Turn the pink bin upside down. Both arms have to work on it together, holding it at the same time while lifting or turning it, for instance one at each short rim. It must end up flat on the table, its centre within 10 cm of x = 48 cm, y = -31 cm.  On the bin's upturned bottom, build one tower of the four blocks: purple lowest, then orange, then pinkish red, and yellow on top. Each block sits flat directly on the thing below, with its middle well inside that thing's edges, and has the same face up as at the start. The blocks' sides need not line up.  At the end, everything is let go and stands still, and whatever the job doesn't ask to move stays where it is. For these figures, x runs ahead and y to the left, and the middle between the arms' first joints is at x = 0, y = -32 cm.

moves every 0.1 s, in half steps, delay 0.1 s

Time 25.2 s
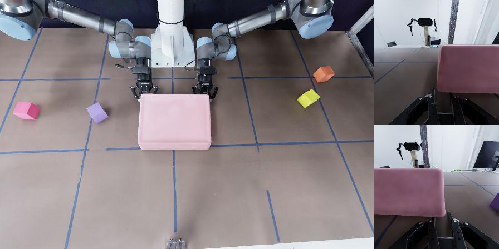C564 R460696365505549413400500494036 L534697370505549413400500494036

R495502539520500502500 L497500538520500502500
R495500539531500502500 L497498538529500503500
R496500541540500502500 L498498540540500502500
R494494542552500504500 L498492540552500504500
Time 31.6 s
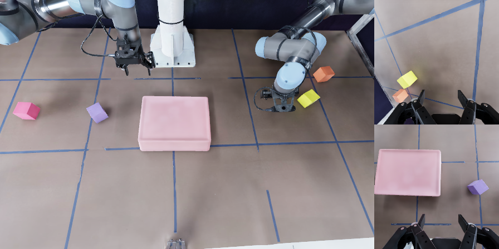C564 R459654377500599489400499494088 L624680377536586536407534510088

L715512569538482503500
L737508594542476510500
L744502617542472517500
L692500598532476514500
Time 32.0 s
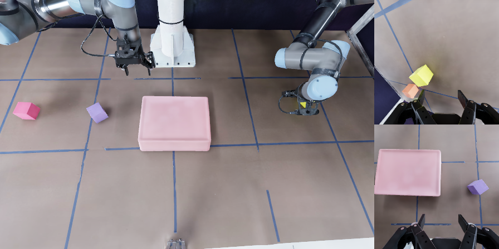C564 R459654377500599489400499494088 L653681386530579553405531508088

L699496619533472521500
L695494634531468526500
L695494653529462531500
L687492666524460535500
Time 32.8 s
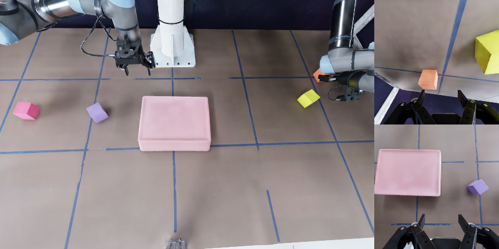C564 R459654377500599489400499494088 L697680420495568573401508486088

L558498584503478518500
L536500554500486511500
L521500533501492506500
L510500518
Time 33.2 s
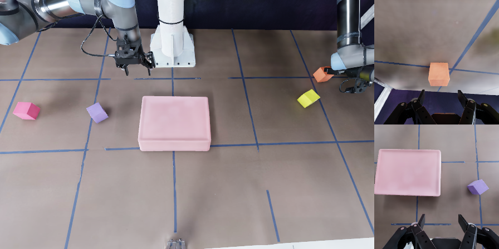C564 R459654377500599489400499494088 L704680429484567573402501478088

L504500509
L502500506
hold
hold
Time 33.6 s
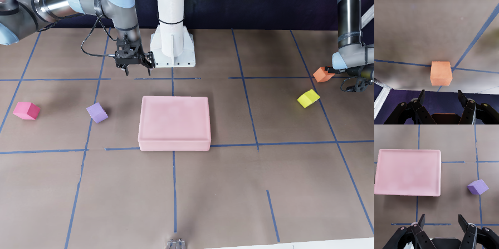C564 R459654377500599489400499494088 L704680430483567573403500477088

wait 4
R494506496500504500500
R479522481502516499500
R452548460504534498500
R417576433506554498500
R381600412507574497500
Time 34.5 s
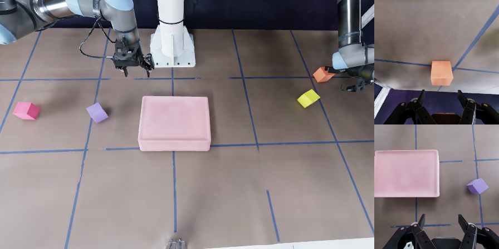C564 R456657375500599490400500500088 L704680430483567573403500477088

R345616397509590496500
R314624391511602495500
R345598414509580496500
R332594418509582496500
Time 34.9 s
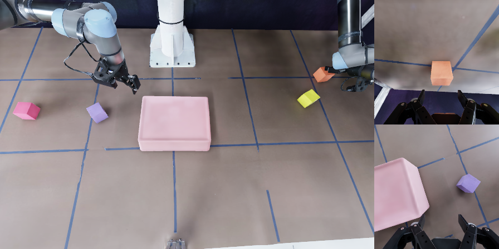C564 R440669364499600494406501533088 L704680430483567573403500477088

R322588426507582497500
R314582432507582497500
R323572443507576497500
R355554458506560498500
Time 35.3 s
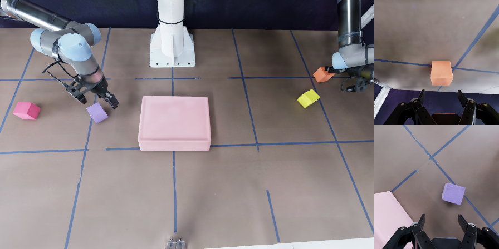C564 R417681354499600498425500566088 L704680430483567573403500477088

R401536473504540498500
R439522485502524499500
R468512492502514499500
R482506495502506499500
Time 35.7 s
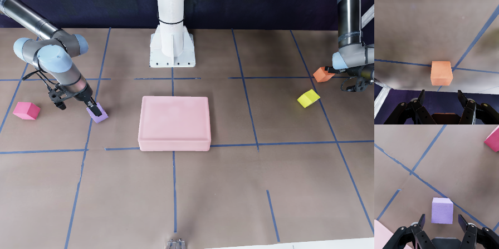C564 R406686351500600500437500577088 L704680430483567573403500477088

R490504498
R495502498
R495502498
hold
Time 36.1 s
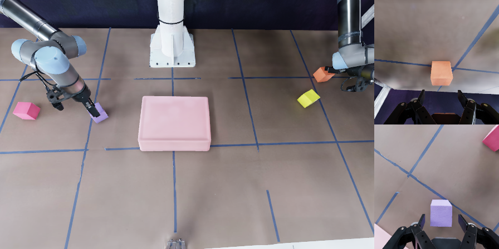C564 R405686351500600501438500578088 L704680430483567573403500477088

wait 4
R502504499
R502508499498502501500
R502512499
R503516501
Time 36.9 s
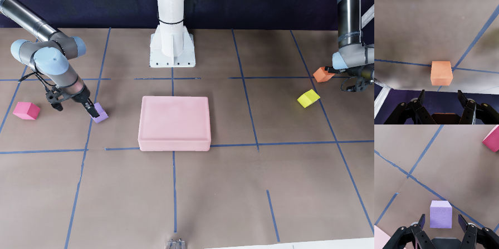C564 R404687350500600500438500578088 L704680430483567573403500477088

R503518501
R503518501
R503518501
R503518501
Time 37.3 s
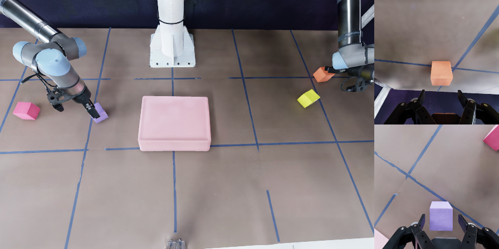C564 R404689350499600500438500579088 L704680430483567573403500477088

R504518500
R505518502
R505518502
R505518502
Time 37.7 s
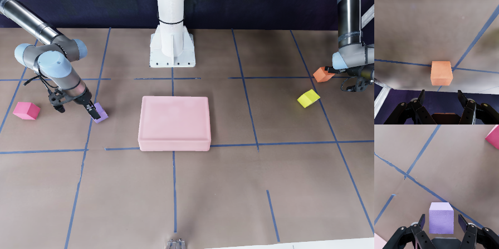C564 R404691350499600500438500579088 L704680430483567573403500477088

R503518501502500499460
R503518501502500499460
R503514501502500499460
R505510502
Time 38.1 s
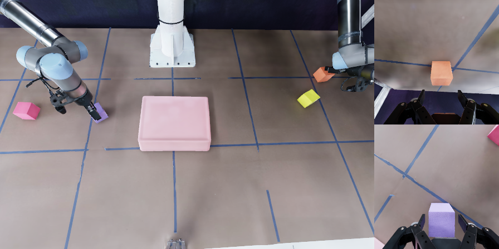C564 R404693350500600500439500579074 L704680430483567573403500477088

R505506502500500500460
R505504502500500500460
R505502502500500500460
R503502503500500500460
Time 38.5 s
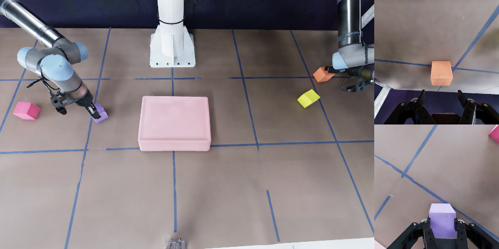C564 R404693350499600500439499579055 L704680430483567573403500477088

R503490503500500500460
R503476501
R503464501
R500456500
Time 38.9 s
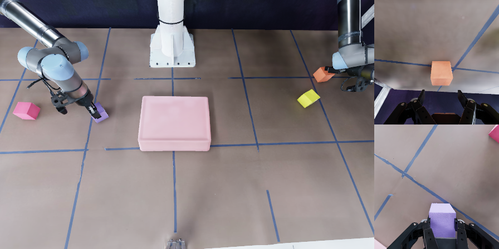C564 R405692351500600500438499579055 L704680430483567573403500477088

R497450499
R496450500
R496448500
R497448497
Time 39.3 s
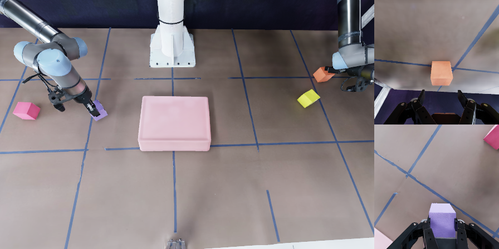C564 R405687351500600500438499579055 L704680430483567573403500477088

R497448497
R497448497
R496448500
R496448500
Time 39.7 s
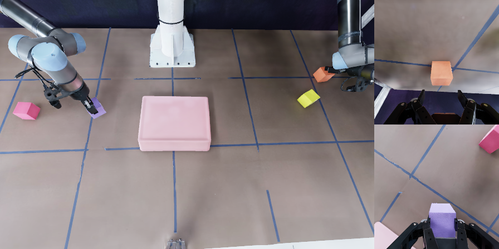C564 R405681351500600500438499579055 L704680430483567573403500477088

R496448500
R496448500
R496448500
R496448500
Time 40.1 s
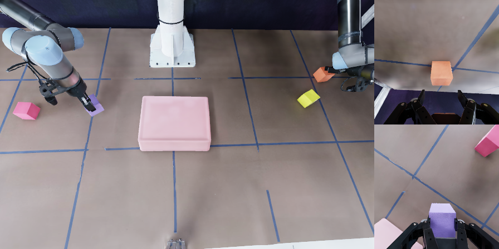C564 R405675351500600500438499579055 L704680430483567573403500477088

R496448500
R497448499
R497448499
R497446499
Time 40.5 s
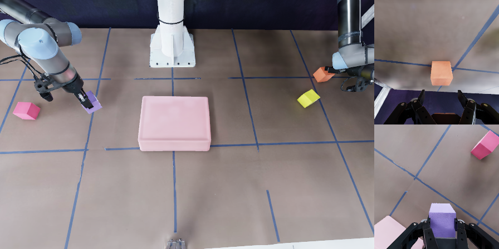C564 R405669351499600500439499579055 L704680430483567573403500477088

R499446498
R499446498
R499446498
R499448498
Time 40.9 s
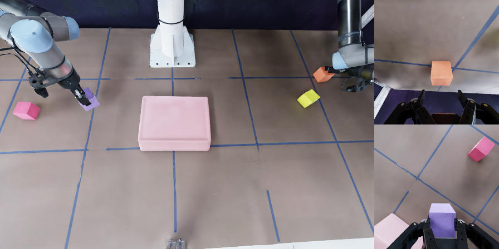C564 R405663351499600500439499579055 L704680430483567573403500477088

R499458498
R499470498
R497480499
R497488499
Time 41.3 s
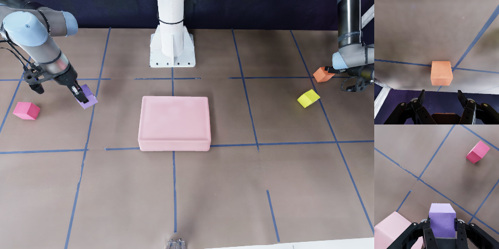C564 R405659351499600500439499579055 L704680430483567573403500477088

R497492499
R499494498
hold
hold
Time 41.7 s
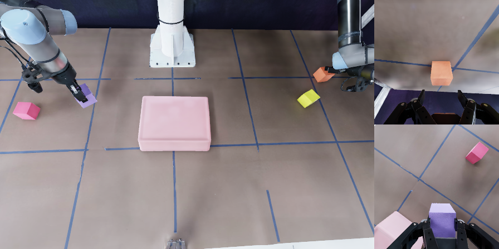C564 R405657351499600500439499579055 L704680430483567573403500477088

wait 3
R511506495
R540514483500508500490
R585524465500518500490
R644532449500532500490
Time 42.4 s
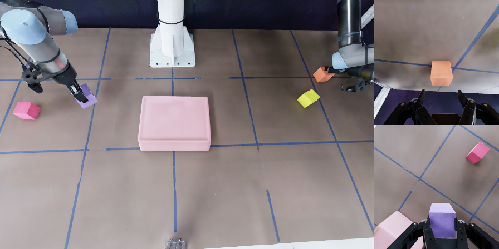C564 R407658349500600500440500580055 L704680430483567573403500477088

R703536436501542502490
R759530434501552502490
R715522449501542502490
R747508457500548500490
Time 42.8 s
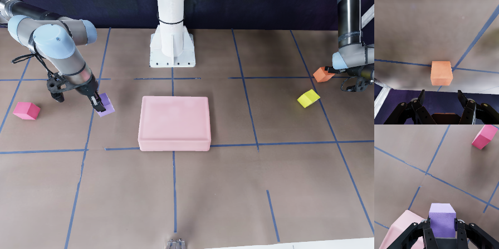C564 R432662341499600500455499589055 L704680430483567573403500477088

R770492469500550500490
R718490480500540500490
R744474491500544500490
R749460502500546500490
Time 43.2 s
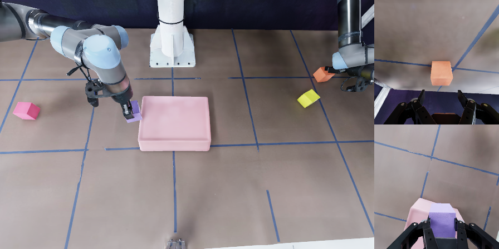C564 R460661337500600500472500596055 L704680430483567573403500477088

R697466507500536500490
R697456513500536500490
R675456518500532500490
R643460519500526500490
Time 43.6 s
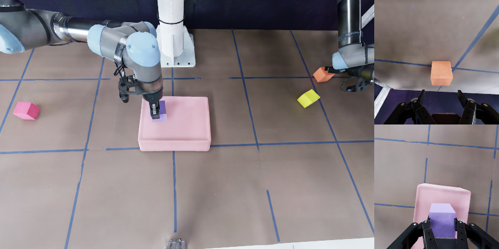C564 R483657338500600500486500599055 L704680430483567573403500477088

R602470515500518500490
R561482511500512500490
R534492507500506500490
R517498504
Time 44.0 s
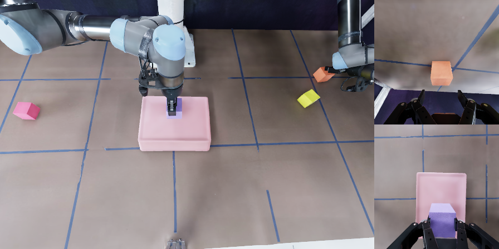C564 R497653339500600500495500600055 L704680430483567573403500477088

R508500503
R503502503
R503502503
hold
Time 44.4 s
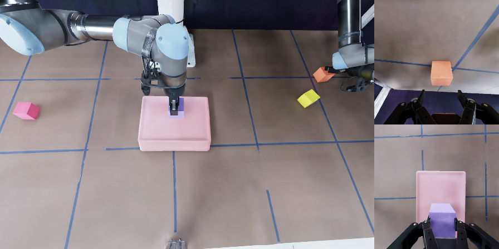C564 R498653340500600500496500600055 L704680430483567573403500477088

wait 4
R497510499 L500504500
R497522499 L500508500
R496534500 L500514500
R494546501 L500516500
R494552501 L499518498
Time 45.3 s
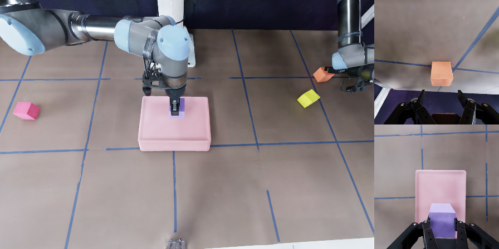C564 R498655340500600500496500600055 L704681430483567573403500477088

R494552501 L499518498
R494554501 L499520498
R494552501 L499518498
R494548501 L499518498
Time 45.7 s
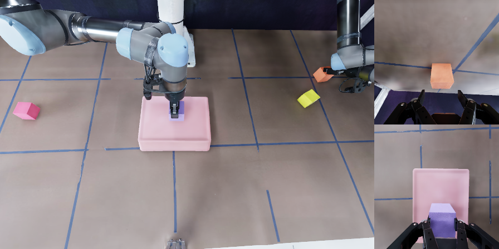C564 R498660340500600500496500600055 L704683430483567573403500477088

R491544499 L499518498
R493536499 L499518498
R493528499 L499518498
R494522501 L499518498
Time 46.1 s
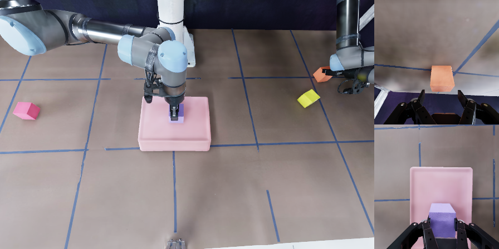C564 R498666340500600500496500600055 L704685430483567573403500477088

R494516501 L499518498
R496512500501500502533 L499518498
R496510500501500502533 L498518501
R496508500501500502533 L498518501
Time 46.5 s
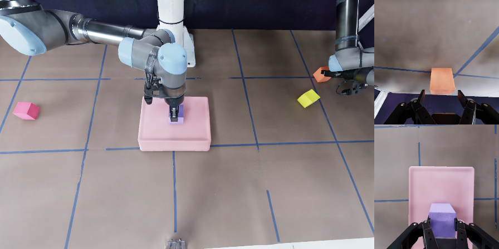C564 R498667340500600500496500600055 L704687430483567573403500477088

R496506500500500500533 L500518500
R498502501500500500527 L499518498
R498502501500500500512 L499518498
L499518498
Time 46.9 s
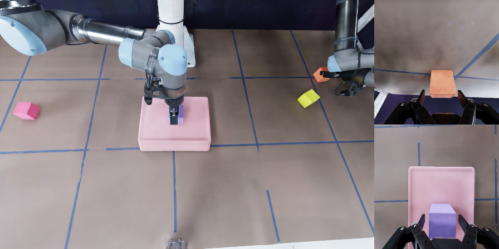C564 R497668340500600500496500600088 L704689430483567573403500477088

L499518498
L499518498500498500460
L499518498500498500460
L499512498500498500460
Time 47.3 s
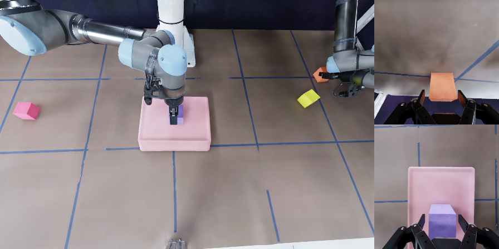C564 R497668340500600500496500600088 L704691430483567573403500477088

L499508498
L499504498500500500460
L499502498500500500460
L500502500500500500460
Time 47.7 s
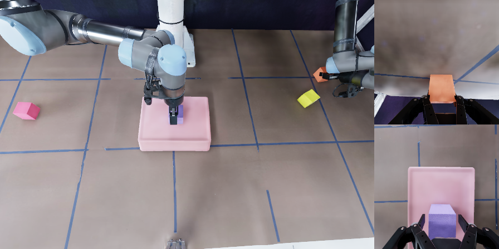C564 R497668340500600500496500600088 L704692430483567573403500476054

L500502500500500500460
R500488500 L500496500500500500460
R500476500 L500490500
R500464500 L500484500
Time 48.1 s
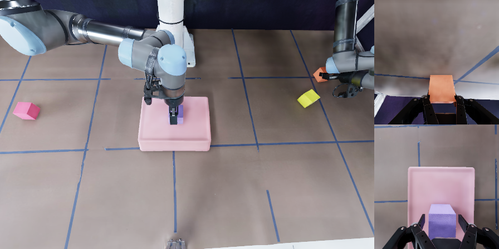C564 R497667340500600500496500600088 L704692430483566573403501476054

R501454497 L500478500
R500448496 L500476500
R503448497 L501476502
R503452497 L501478502
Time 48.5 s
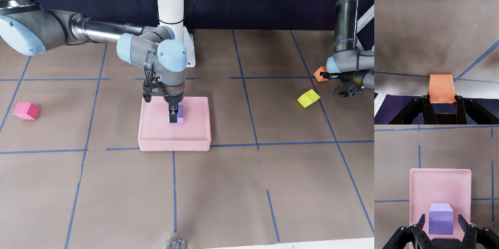C564 R497663340499600501496499600088 L704690430483566573403500476054

R503456497 L501480502
R501460497 L503482501
R501466497 L503484501
R501468497 L503486501
